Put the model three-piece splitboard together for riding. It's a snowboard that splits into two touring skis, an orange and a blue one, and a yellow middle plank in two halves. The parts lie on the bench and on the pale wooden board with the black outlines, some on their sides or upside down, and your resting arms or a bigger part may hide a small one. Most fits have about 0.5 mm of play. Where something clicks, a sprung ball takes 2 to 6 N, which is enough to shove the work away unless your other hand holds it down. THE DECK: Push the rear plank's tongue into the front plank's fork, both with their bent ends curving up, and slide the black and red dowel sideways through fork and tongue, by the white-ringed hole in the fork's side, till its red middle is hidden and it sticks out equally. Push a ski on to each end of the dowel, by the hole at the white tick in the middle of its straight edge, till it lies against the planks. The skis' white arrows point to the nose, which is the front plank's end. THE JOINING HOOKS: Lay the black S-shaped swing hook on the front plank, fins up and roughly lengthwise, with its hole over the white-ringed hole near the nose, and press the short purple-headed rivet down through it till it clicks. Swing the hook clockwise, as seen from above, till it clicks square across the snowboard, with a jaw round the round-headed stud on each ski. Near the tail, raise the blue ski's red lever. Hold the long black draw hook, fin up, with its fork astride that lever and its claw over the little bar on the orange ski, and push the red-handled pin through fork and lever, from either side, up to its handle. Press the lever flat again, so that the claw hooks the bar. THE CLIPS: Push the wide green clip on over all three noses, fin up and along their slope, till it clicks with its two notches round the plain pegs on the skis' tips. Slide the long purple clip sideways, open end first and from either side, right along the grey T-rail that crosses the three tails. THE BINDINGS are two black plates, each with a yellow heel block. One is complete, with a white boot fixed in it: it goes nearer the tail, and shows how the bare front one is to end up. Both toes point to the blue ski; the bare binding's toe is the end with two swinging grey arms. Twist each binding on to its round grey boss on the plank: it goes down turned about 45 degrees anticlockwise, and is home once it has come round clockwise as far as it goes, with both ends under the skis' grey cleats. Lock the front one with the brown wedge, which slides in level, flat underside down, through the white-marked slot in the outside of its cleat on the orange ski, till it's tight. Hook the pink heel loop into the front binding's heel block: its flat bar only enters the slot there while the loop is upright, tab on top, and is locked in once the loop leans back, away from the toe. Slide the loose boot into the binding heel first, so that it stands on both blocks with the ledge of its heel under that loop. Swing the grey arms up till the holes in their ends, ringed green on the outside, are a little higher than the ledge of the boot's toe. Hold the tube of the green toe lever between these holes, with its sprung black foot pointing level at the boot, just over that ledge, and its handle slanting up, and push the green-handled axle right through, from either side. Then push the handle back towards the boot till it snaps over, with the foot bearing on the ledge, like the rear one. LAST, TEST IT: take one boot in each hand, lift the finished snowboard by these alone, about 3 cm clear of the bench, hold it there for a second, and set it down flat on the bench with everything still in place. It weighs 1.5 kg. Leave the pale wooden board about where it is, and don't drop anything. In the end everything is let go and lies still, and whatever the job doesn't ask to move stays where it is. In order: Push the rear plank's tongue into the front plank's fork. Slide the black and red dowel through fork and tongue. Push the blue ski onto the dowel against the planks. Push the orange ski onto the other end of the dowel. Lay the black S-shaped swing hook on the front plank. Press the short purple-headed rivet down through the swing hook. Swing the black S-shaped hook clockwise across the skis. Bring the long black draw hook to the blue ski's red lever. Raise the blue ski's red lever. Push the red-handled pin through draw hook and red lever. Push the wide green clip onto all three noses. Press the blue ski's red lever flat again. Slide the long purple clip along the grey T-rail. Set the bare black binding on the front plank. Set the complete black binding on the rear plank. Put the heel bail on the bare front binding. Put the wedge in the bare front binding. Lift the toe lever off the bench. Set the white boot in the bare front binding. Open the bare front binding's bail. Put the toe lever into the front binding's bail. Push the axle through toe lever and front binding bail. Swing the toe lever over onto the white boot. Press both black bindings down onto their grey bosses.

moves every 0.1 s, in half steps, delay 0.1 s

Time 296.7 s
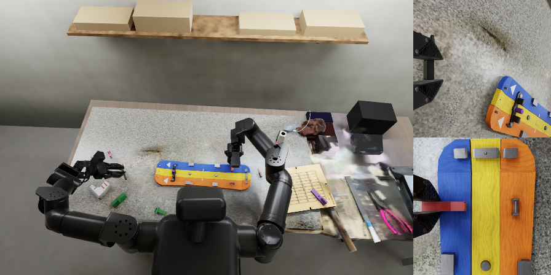C558 R538827413501600500400501507014e573732355 L384821397563572530545498411030e364726312

R499484492536500499490
R499486490536500499490
R499486490536498499490
R497486488534498500490
